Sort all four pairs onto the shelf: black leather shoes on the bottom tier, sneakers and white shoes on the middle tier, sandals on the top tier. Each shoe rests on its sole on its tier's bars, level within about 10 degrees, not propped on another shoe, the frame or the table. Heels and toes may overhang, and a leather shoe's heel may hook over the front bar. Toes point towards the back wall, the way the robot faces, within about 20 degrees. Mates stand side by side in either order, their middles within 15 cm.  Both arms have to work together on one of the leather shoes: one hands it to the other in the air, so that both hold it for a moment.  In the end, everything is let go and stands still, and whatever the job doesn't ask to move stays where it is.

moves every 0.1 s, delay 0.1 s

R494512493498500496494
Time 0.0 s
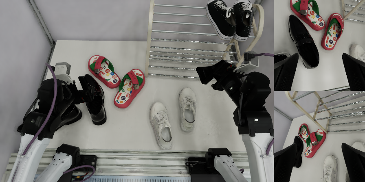C560 R564655360469515594582554518087 L444680352517543588596475493087

R488524487496499492494
R485536481494500489488
R487541478493502486492
R493537479495504485494
R496538481495506484492
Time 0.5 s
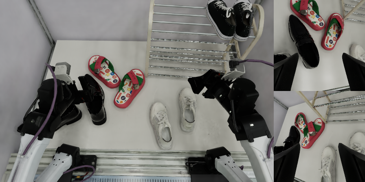C560 R557665354465524591585549520074 L444680352517543588596475493087

R499539483495507484492
R501537486495508485494
R502537486495508485492
R502535485496509485492
R501533485496509487495
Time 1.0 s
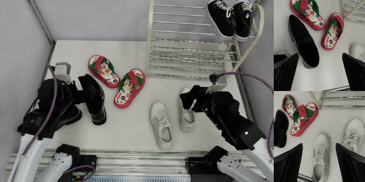C560 R550679345468536588592534520061 L444680352517543588596475493087

R501535484496509487490
R501537485496510486491
R500540484496510485493
R504529490497510489500
R505528490498510489491
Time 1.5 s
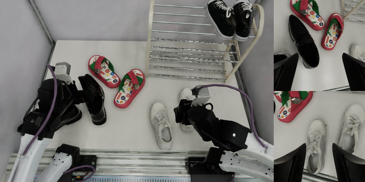C560 R544693336474546585596518519050 L444680352517543588596475493087

R504528489498510490491
R498534483498507488494
R500529487498506489500
R503527489499507489492
R505522491500508492492
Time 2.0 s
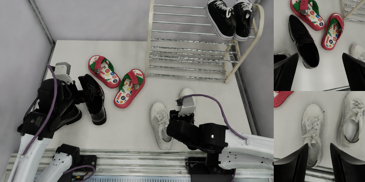C560 R540705330484555582599505517040 L444680352517543588596475493087

R503519491501507492494
R502518491501505492500
R504513495502505493500
R504508497503504495500
R505504499503504496500
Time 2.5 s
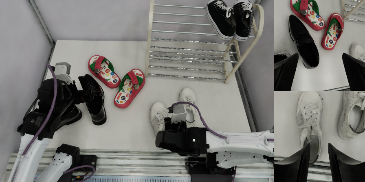C560 R538714325492560579599496514033 L444680352517543588596475493087

R504503499503503496500
R504502500503503496500
R504501499504502496500
R503501499504502496500
R503499500504502496500
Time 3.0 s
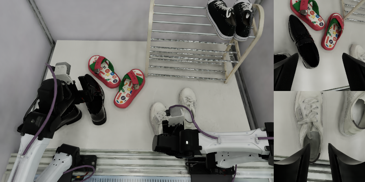C560 R537718323495562578599493512033 L444680352517543588596475493087

R504497502504502497500
R505494504504502498500
R505491504504501499500
R505491504504501499500
R505491504504501498500
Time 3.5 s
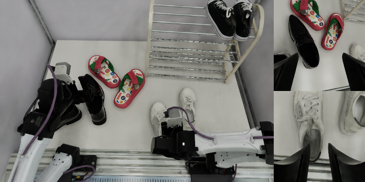C560 R537720323496562578599491512033 L444680352517543588596475493087

R504491504504501499500
R502492504504501500500
R500495502503500500500
R500497501
hold
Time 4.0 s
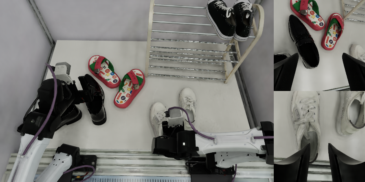C560 R538718324498560580599489511033 L444680352517543588596475493087

hold
hold
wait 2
R501513506500506501500
R503525513500511501500
R504535516500513500500
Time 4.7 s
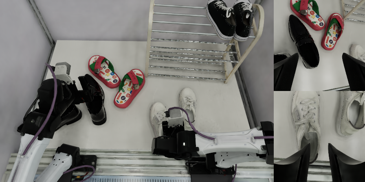C560 R538718324498559581599489510033 L444680352517543588596475493087

R507542516500513500500
R506538510500508501500
R503532506500505502500
R501522503500503502500
R501515503
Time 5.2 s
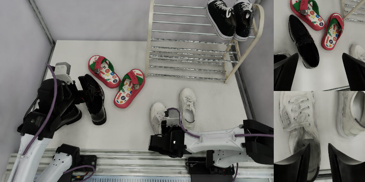C560 R539729328508559580599488499033 L444680352517543588596475493087

R503511502
R505509502
R507509502
R507509501
R507508501500502499467
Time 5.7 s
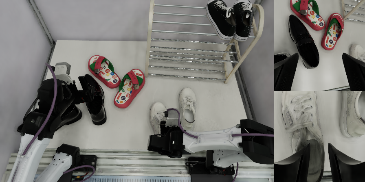C560 R538730328507559580600490498033 L444680352517543588596475493087

R504505500500501499467
R502502500500500500480
R499501500
hold
hold
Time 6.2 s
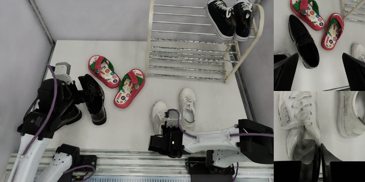C560 R540732328509559580599488497005 L444680352517543588596475493087

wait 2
R500489504501500501496
R500476509503500501496
R501458517505501501496
R499440523507501501496
R496427530508501500496
R495422535508502499496
